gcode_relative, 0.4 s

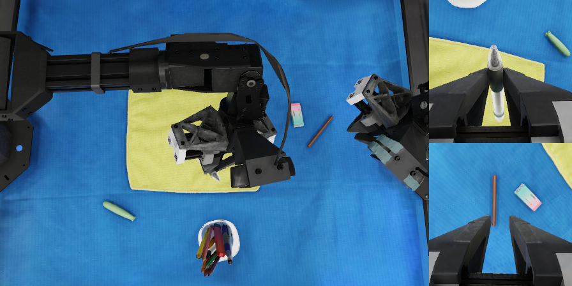R 0 -249 167, 0 38 -93, 59 75 31, 15. L -66 0 191, -45 21 -87, -23 91 34, 9. Camera -162 4 791, 22 -1 -98, 1 -100 2

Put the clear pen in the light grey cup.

T1 G91 G1 X0.0 Y0.0 Z0.0 A0.0 B0.0 C0.0 S15.9
T2 G91 G1 X-56.4 Y-6.5 Z29.1 A-21.7 B21.5 C-15.8 S0.0
